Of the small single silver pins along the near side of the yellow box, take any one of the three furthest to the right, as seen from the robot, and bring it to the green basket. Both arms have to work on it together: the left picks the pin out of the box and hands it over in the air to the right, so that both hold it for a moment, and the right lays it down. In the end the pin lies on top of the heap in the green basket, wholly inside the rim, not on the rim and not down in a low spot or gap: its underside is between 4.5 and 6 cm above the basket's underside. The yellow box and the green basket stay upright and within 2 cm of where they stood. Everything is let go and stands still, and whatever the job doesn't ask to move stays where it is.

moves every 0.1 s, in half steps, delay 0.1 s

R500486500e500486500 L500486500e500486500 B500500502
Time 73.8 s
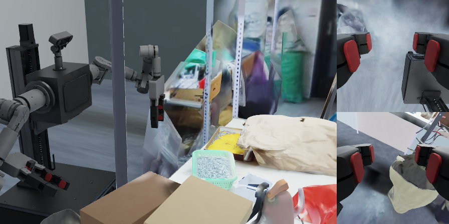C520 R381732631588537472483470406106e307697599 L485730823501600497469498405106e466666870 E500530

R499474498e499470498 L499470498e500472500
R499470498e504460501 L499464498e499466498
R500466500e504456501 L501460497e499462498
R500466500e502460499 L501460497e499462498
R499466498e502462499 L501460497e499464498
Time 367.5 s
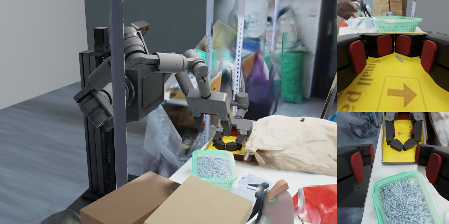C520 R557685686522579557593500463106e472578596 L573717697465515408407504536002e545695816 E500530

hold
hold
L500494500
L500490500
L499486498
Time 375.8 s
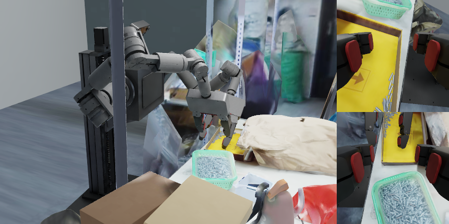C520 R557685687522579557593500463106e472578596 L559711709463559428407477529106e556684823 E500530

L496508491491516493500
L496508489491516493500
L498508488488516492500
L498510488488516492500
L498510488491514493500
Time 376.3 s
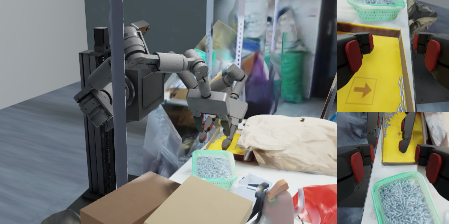C520 R557685687522579557593500463106e472578596 L559713706457555428411489545106e557684819 E500530

L500508489491514493500
L500508489489514494500
L501508491492512495500
L501508491492512495500
L502508493493510494500
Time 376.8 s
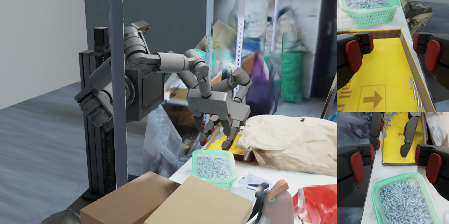C520 R557685687522579557593500464106e473578596 L559714703452551429417499556106e558683816 E500530

L502508495494510496500
L502506499494508496500
L503504501496506495500
L503502501
L500498500
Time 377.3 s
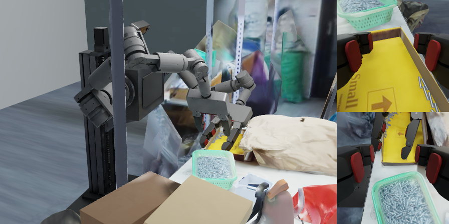C520 R557685687522579557593500464106e472578596 L559716702449550430421505561106e560681813 E500530

L500490500
L501486502
L501478504499496503500
L504474505499492503500
L505474507499490503500
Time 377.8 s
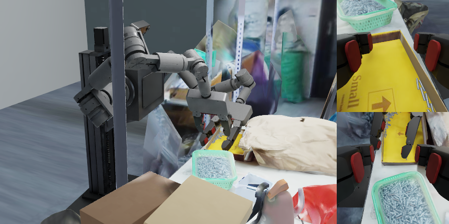C520 R557685687522579557593500463106e472578596 L560712702450550429420504559106e559682814 E500530

L511478502494486502500
L518478497493482503500
L519482495493482505500
L512488498495488504500
L504496500
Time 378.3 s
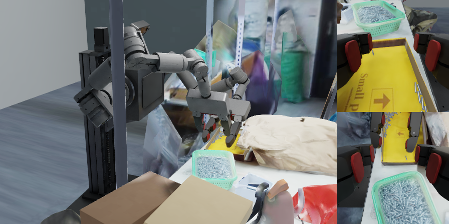C520 R557685687522579557593500463106e472578596 L563706702459545421412504548106e555686819 E500530

hold
hold
hold
L496502495503498503500
L493504492507496506500
L493506492508494505500
